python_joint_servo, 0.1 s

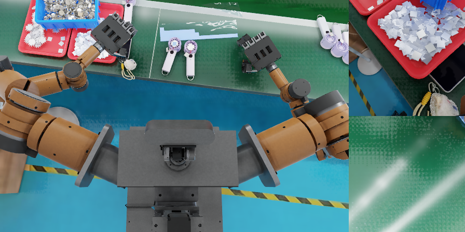R joints 89 -73 -82 -94 -68 -12 73, 488 -358 18, 21 2 -98, -97 8 -21, 80, tips -96 -73 149, -125 -151 153, -101 -171 151, -37 -90 43, -19 -109 35. L joints -105 -43 -46 114 -138 32 -72, 495 240 116, 7 8 -99, 99 -8 7, 63, tips -95 71 152, -112 136 153, -88 155 151, -37 90 42, -19 109 35. Camera -154 20 1358, 23 -1 -97, 0 -100 1
right.servo_j([1.561, -1.271, -1.430, -1.648, -1.185, -0.210, 1.279])
right.gripper.move(0.080)
right.move_thumb(-0.096, -0.073, 0.149)
right.move_index(-0.125, -0.151, 0.153)
right.move_middle(-0.101, -0.171, 0.151)
right.move_ring(-0.037, -0.090, 0.043)
right.move_little(-0.019, -0.109, 0.035)
left.servo_j([-1.825, -0.759, -0.806, 1.997, -2.402, 0.565, -1.249])
left.gripper.move(0.063)
left.move_thumb(-0.095, 0.071, 0.152)
left.move_index(-0.112, 0.136, 0.153)
left.move_middle(-0.088, 0.155, 0.151)
left.move_ring(-0.037, 0.090, 0.042)
left.move_little(-0.019, 0.109, 0.035)

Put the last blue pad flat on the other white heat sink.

right.servo_j([1.528, -1.293, -1.414, -1.669, -1.169, -0.222, 1.249])
right.move_thumb(-0.096, -0.074, 0.149)
right.move_ring(-0.038, -0.091, 0.042)
left.gripper.move(0.062)
left.move_thumb(-0.094, 0.072, 0.151)
left.move_index(-0.112, 0.137, 0.153)
left.move_ring(-0.037, 0.091, 0.042)
